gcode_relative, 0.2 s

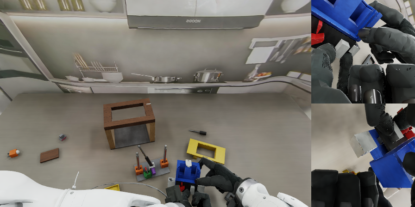R 360 -154 97, 3 94 -33, -83 21 51, 47, tips -30 -119 182, -27 -182 182, -15 -132 119, 0 -126 108, 13 -127 98. L 312 -131 73, 74 9 -66, -3 -99 -17, 11, tips -7 142 186, -3 160 175, -9 142 118, 2 139 106, 16 129 87. Camera 96 -6 694, 72 1 -69, 3 -100 1

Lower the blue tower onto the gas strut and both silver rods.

T1 G91 G1 X0.0 Y0.0 Z0.0 A0.0 B0.0 C0.0 S40.0
T2 G91 G1 X0.9 Y-0.5 Z-0.9 A0.0 B0.0 C0.0 S0.0
